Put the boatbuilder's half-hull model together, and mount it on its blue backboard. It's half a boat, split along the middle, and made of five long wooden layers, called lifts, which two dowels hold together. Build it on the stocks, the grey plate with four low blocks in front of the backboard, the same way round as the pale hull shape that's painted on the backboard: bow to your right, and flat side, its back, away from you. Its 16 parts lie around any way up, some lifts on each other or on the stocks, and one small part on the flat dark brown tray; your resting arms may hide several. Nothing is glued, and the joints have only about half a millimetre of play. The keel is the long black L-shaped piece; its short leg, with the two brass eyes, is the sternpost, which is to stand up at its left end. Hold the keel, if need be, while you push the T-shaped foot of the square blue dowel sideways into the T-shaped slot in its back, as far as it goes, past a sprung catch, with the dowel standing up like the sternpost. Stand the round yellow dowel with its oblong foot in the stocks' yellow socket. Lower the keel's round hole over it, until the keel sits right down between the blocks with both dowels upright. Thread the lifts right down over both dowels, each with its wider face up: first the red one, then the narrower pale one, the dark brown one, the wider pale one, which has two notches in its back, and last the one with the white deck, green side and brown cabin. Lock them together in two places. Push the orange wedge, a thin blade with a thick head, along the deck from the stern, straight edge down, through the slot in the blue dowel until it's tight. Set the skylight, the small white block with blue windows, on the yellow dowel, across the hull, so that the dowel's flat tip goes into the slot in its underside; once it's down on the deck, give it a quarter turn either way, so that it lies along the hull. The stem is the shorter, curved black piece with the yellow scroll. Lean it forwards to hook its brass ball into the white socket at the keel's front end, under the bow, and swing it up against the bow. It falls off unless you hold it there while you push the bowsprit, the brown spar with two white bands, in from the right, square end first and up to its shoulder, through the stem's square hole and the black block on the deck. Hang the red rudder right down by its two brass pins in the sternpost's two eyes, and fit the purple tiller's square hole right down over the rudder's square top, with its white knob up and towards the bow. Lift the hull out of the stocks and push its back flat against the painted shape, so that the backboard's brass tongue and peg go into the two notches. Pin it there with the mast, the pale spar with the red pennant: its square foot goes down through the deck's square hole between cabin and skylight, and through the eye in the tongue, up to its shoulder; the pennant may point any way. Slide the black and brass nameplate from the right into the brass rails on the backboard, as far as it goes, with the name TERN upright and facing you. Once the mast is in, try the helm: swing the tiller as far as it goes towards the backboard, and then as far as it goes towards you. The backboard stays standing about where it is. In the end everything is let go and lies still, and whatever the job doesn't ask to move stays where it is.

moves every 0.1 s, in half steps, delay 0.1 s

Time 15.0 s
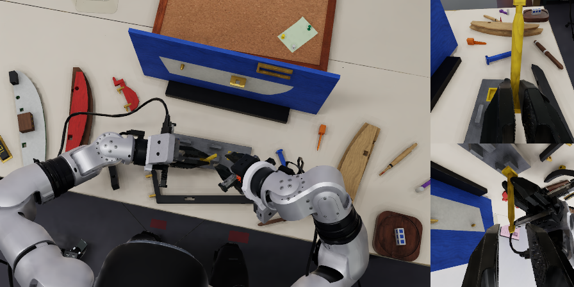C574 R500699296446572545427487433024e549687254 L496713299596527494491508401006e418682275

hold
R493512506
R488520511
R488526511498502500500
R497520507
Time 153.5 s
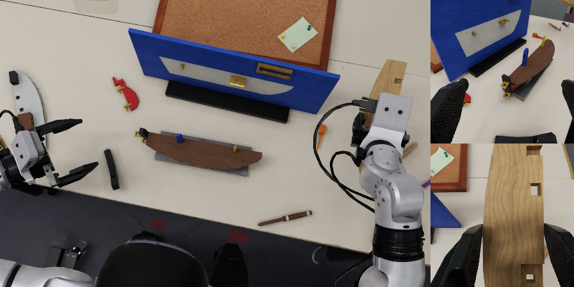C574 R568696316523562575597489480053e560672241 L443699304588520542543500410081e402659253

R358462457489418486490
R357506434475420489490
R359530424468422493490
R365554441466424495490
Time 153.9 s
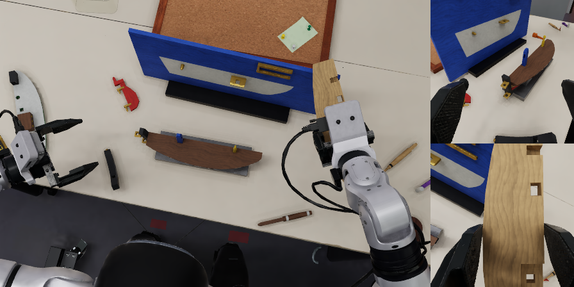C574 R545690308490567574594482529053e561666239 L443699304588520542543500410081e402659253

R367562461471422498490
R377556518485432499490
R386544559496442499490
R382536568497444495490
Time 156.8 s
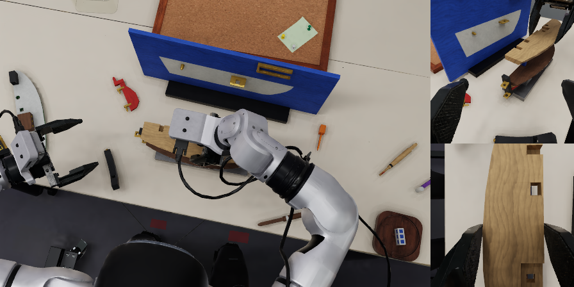C574 R489710304450586510519500598053e539667269 L443699304588520542543500410081e402659253

R497502497
R497500497
R497500497
R497500497
R497500497
R497500497
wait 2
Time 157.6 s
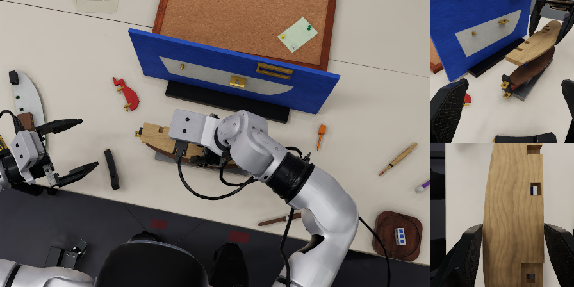C574 R488711304450586510519500598053e539667269 L443699304588520542543500410081e402659253

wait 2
R500502500
R498502500
R498506500
R500508498
R500510500
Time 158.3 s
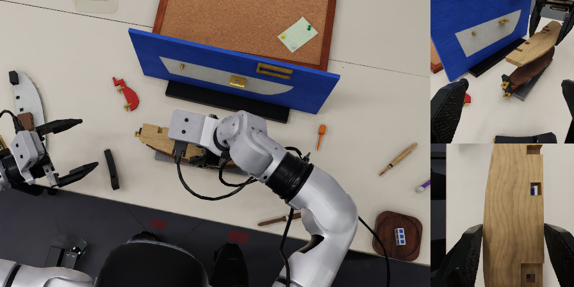C574 R488711304450586509519500598053e539668269 L443699304588520542543500410081e402659253

R500510500
R500512502
R500514502
R500512502
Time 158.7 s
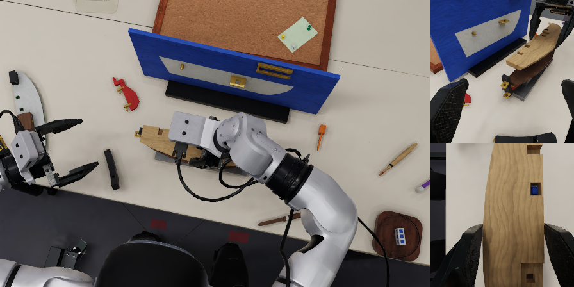C574 R488713303449586509519501598053e539669269 L443699304588520542543500410081e402659253

R502514502
R503514503
R501512504
R501512504
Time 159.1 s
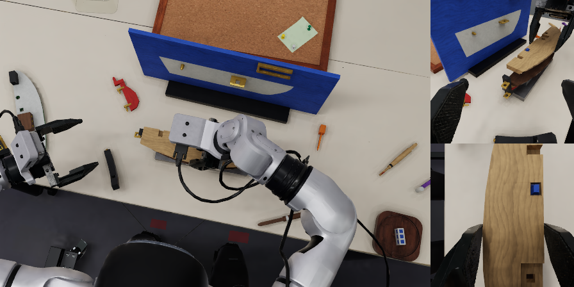C574 R488715303449586509519501598053e539670269 L443699304588520542543500410081e402659253

R501514504
R503514503
R501514504
R501516504
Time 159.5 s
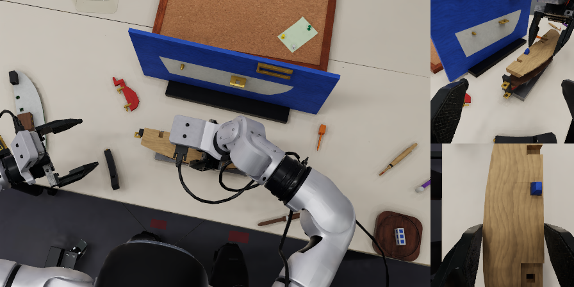C574 R488717303449586509519501598053e539671268 L443699304588520542543500410081e402659253

R501514504
R503514503
R503516503
R500514502
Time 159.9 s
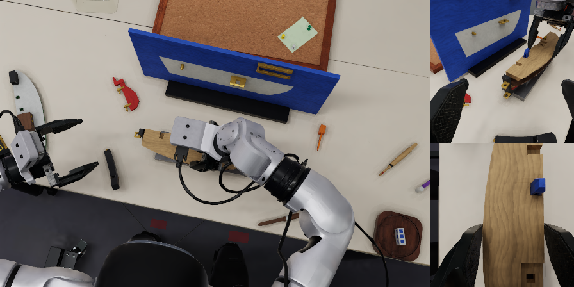C574 R488719303449586509519501598053e539672268 L443699304588520542543500410081e402659253

R500512502
R500510502
R500512502
R500512502
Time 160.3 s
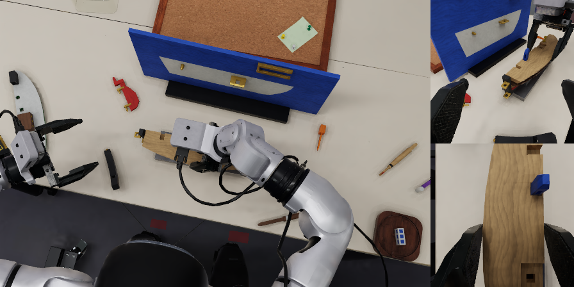C574 R488721303449586509519501598053e539673268 L443699304588520542543500410081e402659253

R500510502
R500506502
R500504502
R500504500
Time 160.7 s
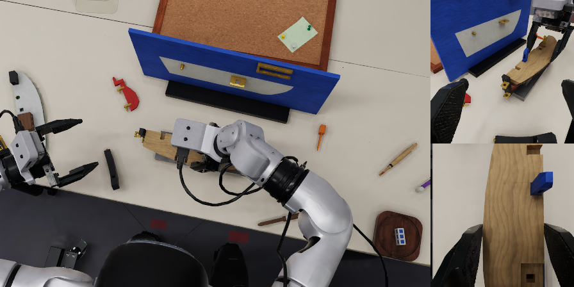C574 R488722304449586510520501598053e539674268 L443699304588520542543500410081e402659253

R500504500
R500504500
hold
hold
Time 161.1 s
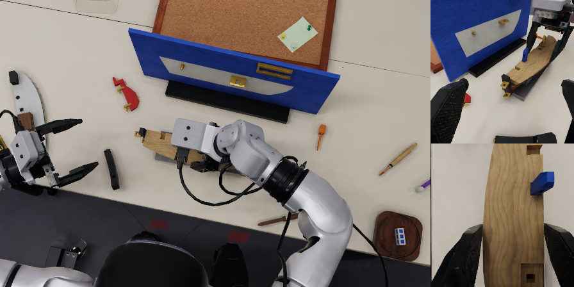C574 R488722304450586510519500598053e539674268 L443699304588520542543500410081e402659253

R500500500
hold
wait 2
R500500500500500500514
R500500500500500500512
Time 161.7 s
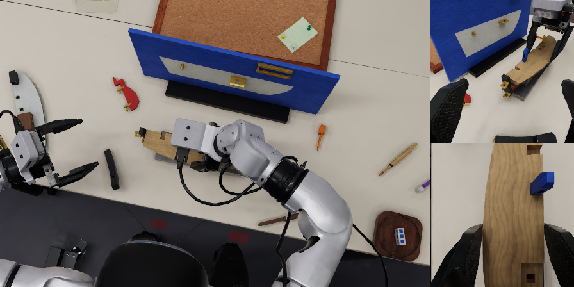C574 R488722304450586510519500598054e539674268 L443699304588520542543500410081e402659253

R500500500500500500510
R502498502
R502498502
R502498502
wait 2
R504492501
R508484500
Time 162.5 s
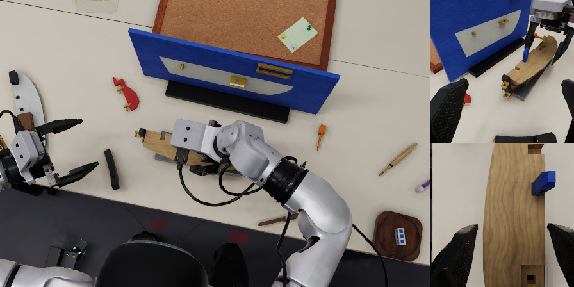C574 R488722304450586509519501598064e539674268 L443699304588520542543500410081e402659253

R516470497
R517460492
R519458492
R512460489
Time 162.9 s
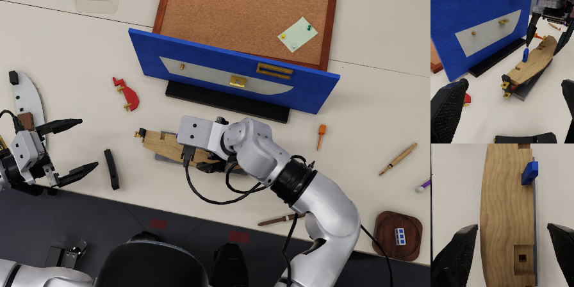C574 R492718304451586511520499598064e541671267 L443699304588520542543500410081e402659253

R507474492
R501488494
R497496497
R498496498
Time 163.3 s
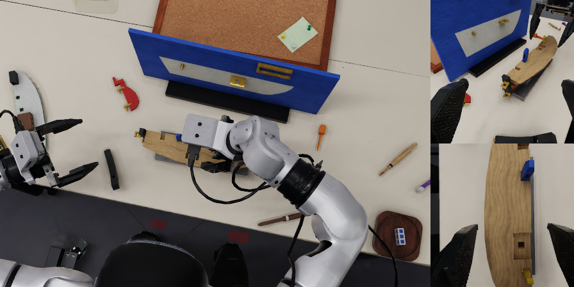C574 R493714303451586511520499598064e543669266 L443699304588520542543500410081e402659253

R496496499
R496496499
R498496498
hold
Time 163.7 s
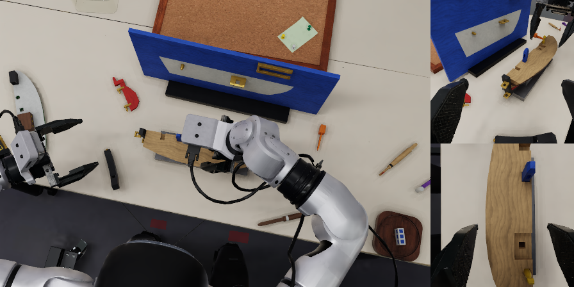C574 R493714303450586510519499598064e543669266 L443699304588520542543500410081e402659253

hold
hold
hold
R518498496504506507517 L488514513494492501465
R533494491505510515517 L476530523486484503466
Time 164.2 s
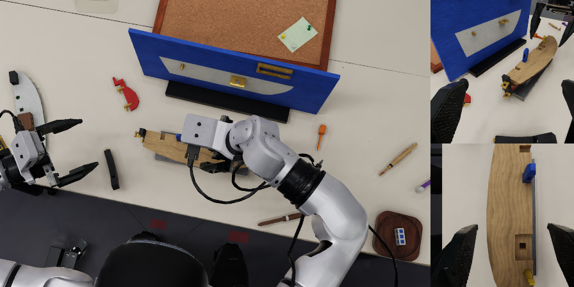C574 R493714303449586510520500598068e544669265 L442699304588520542543500410074e402660253

R550488485510514527510 L462548541478472505479
R551482481515516532500 L454556551475464505500
R574474474521524541500 L430564556464450512500
R587464467527528548500 L412566558454438516500
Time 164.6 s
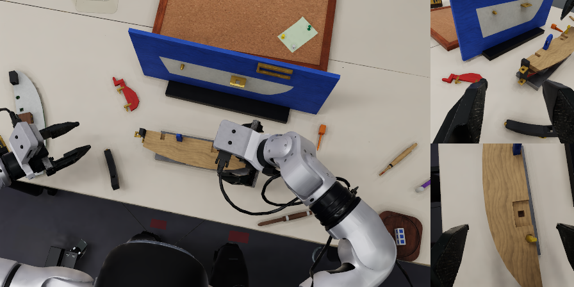C574 R505713300440577521532500595081e554671253 L437707311580529552557491418047e402662254

R590454460534530552500 L407562551450434523500
R589442465539534551500 L411556544448434525500
R584438462541536550500 L414550531449434527500
R591432464543540548500 L419546521449432527500
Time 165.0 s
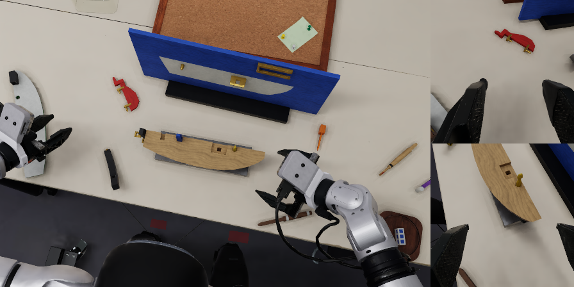C574 R524711291430555545554500584081e562667229 L422717320551556566584483449047e403661255

R587438467542540542500 L417540512452428525500
R580442471538536535500 L419536503456426522500
R562462473526528525500 L427526491461434521500
R550478477516522517500 L439516484467442517500
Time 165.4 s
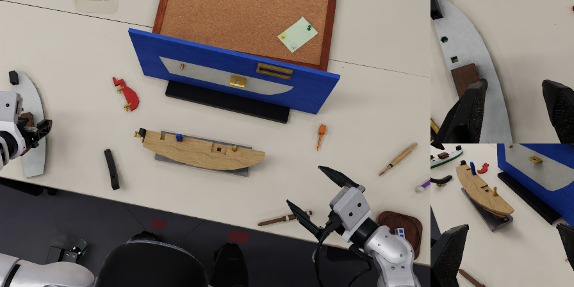C574 R537702285433527569572500570081e561659220 L408724322513578561599489493047e403661257

R530494485506514509500 L456508485476458513500
R518504490501508504500 L471492500488468509500
R508510490 L488482513499484504500
R508512490494504499500 L495490507500492500500
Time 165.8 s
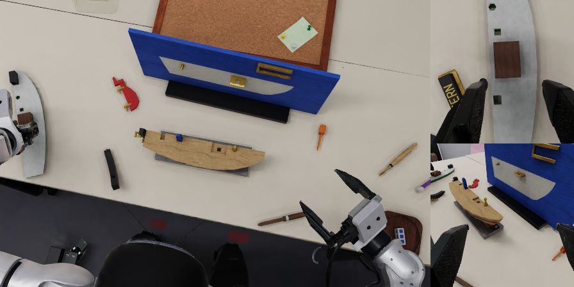C574 R542698284436517575576499565081e561658220 L400727320492587549598499518047e403666258

R506512491494504499500 L497492505
R506512491494502499500 L501494506
R505510493 L503494505
R503506497 L503494505
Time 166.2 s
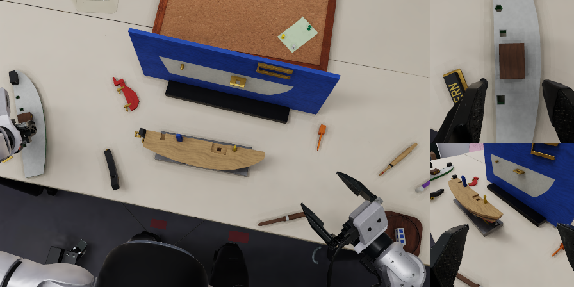C574 R542699283437519575577500564081e561658220 L399726320490587548598500520047e403667258

R502504498 L503496505
L503498503
hold
hold
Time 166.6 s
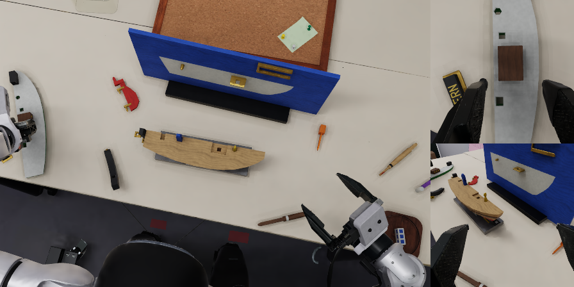C574 R542700283437519575577500564081e561658220 L399726320490587548598499520047e403667258

hold
L500514508
L497526515500498502500
L490532512
L484522503497498507500
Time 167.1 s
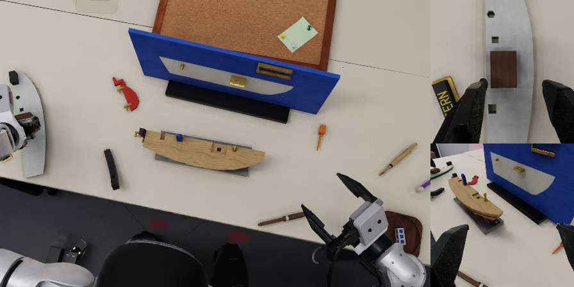C574 R543700283437520575577500564081e561658220 L401728322492587549598497521047e404670260

L486516503e505528503
L491516506e505532505
L493520506
L485508507
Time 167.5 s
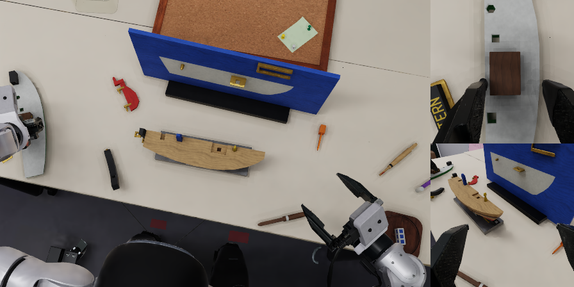C574 R543700283437520575577500564081e561658220 L400732323491587548598498522047e405674261

L491512506
L493514506
L495514505
L492508502
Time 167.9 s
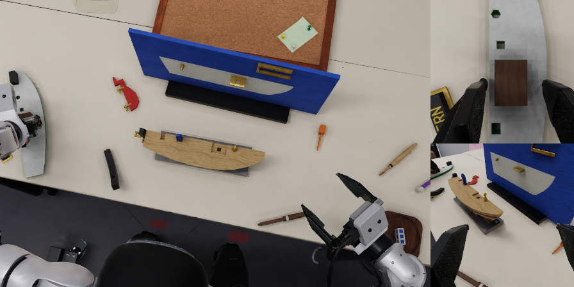C574 R543700283437520575577500564081e561658220 L399733325490587549598499522047e406676263

L494504499
hold
hold
L498500500500502502460
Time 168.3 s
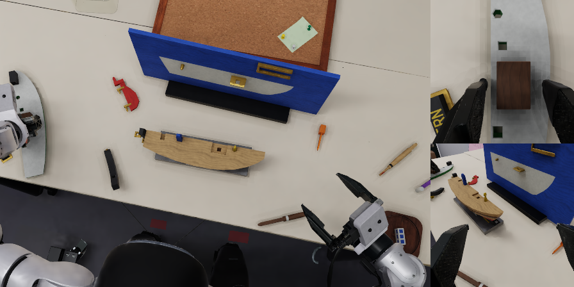C574 R543700283437520575577500564081e561658220 L398734325490587549597499522047e407677263

L498500500500500502460
L500500500500500502467
L498500500500500502474
L500500500500500500474
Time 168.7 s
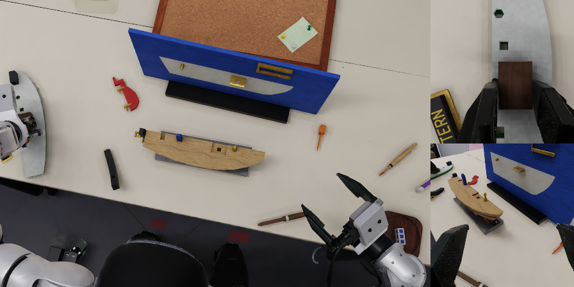C574 R543700283437520575577500564081e561658220 L398734325489587549598500522027e407677263

L500500500500500500474
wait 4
L500494500
L500486498
L510474498500506498490
L522462497500512498490
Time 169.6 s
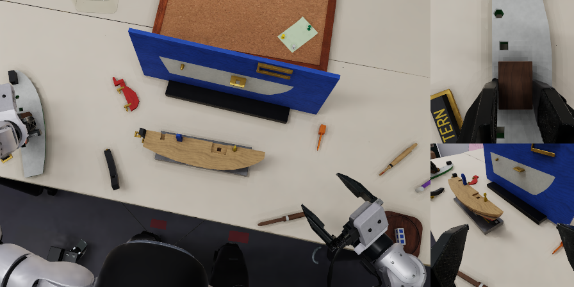C574 R543700283437520575577500564081e561658220 L398733325489587549598501521027e406676263

L536450498499520496490
L545440499499526496490
L581446495494548493490
L615452494492568490490e505488513
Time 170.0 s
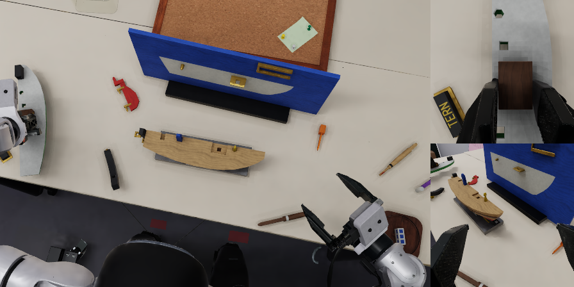C574 R543700283437520575577500564081e561658220 L404725324496587549600500509027e405672262

L634460486490580492490e510494518
L632462476491582496490
L635456473495584495490
L638460468497584497490
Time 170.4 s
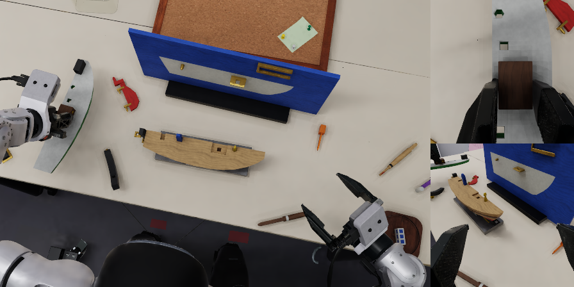C574 R543700283437520575577500564081e561658220 L427717323523588541593493463027e407669266

L640456466499584496490
L638454466501584496490
L634458465503582497490
L632462466505582497490
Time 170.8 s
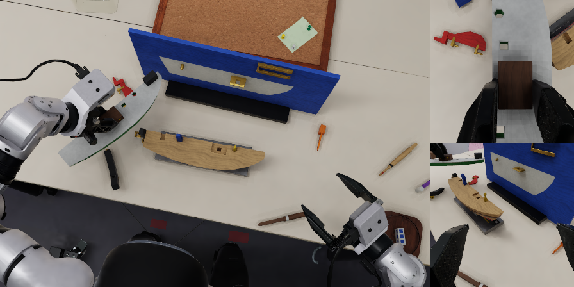C574 R543700283437520575577500564081e561658220 L452708318544586524561491422027e412667272

L631472464508582500490
L632478466511584502490
L621494464511576504490
L605500467513568505490
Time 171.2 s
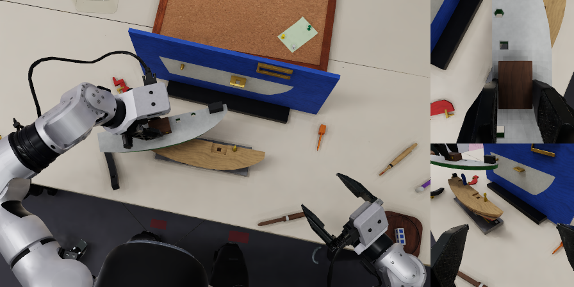C574 R543700283437520575577500564081e561658220 L476703311552585503515494401027e422665281

L580506475511554506490
L565504480511542504490
L537512490507524503490
L522518495504512501490
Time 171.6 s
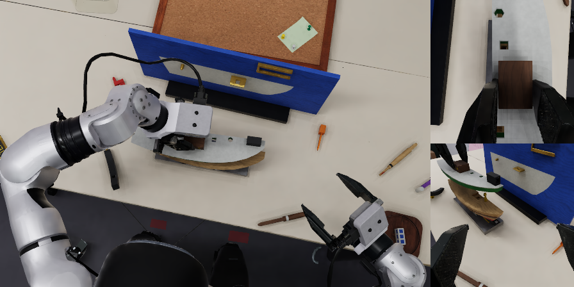C574 R543700283437520575577500564081e561658220 L490705306549587491483499401027e431665286

L511510502
L509502502
L507494505
L507494503
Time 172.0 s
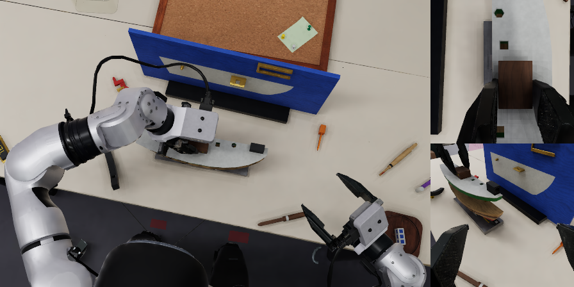C574 R543700283437520575577500564081e561658220 L491707305548587490480499402027e432666287

L507494503
L509492502
L507492503
L504494501
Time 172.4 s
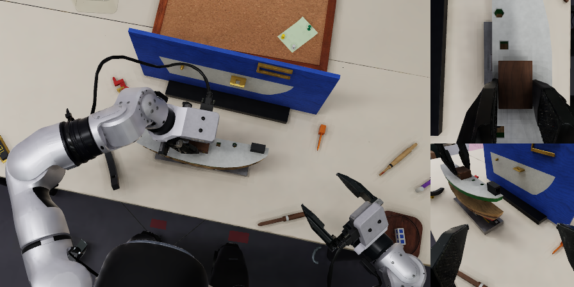C574 R543700283437520575577500564081e561658220 L491707305548587490480500402027e433666287

L502494502
hold
hold
hold
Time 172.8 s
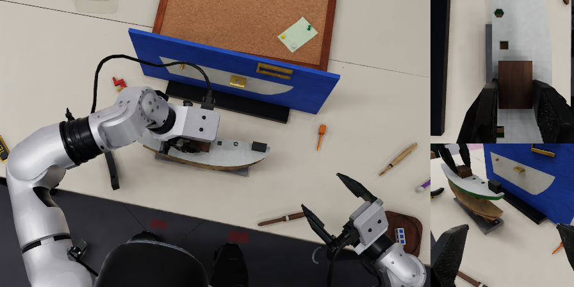C574 R543700283437520575577500564081e561658220 L492706306549587490480500402027e433665287

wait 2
L500500500502500498490
L500502502
L498506502
L498508500
L498506500
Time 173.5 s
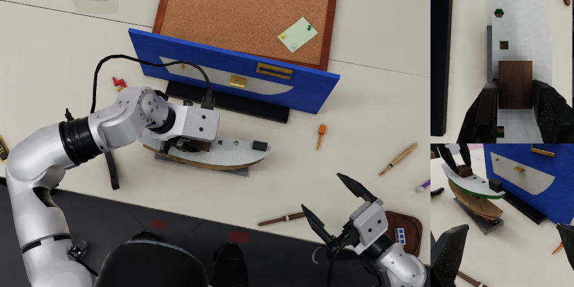C574 R543700283437520575577500564081e561658220 L492706306550586491480501402027e433666287

L498504500
L498504498
L498504498
L498504498
hold
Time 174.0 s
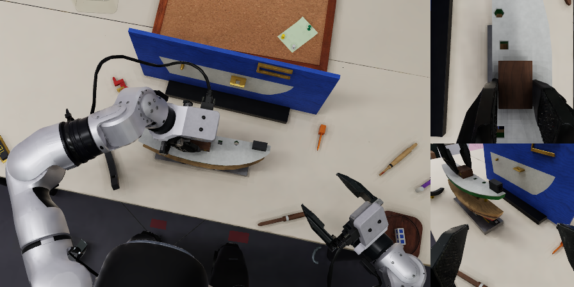C574 R543700283437520575577500564081e561658220 L492707306550586491480502402027e433666287

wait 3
L498502498498500500490
L498506500
L500508500
L500510500
L500510502
